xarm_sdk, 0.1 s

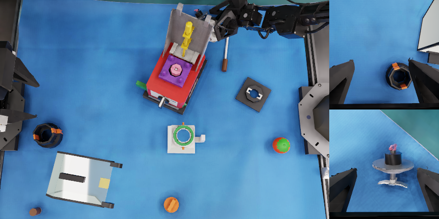R 290 -119 39, 40 66 -63, 73 -65 -21, 67. L -8 262 226, 0 -50 -87, -100 -2 1, 59. Camera -153 3 790, 22 -1 -97, 1 -100 1
right.set_servo_cartesian([290.4, -118.9, 39.4, -161.3, -48.1, 34.5])
right.set_gripper_position(833)
left.set_servo_cartesian([-7.6, 262.2, 225.9, 179.3, -29.9, -88.4])
left.set_gripper_position(738)

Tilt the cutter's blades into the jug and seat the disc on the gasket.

right.set_servo_cartesian([297.7, -117.3, 31.2, -161.2, -47.9, 34.0])
right.set_gripper_position(845)
left.set_servo_cartesian([-7.7, 262.3, 225.9, 179.2, -30.0, -88.4])
left.set_gripper_position(753)
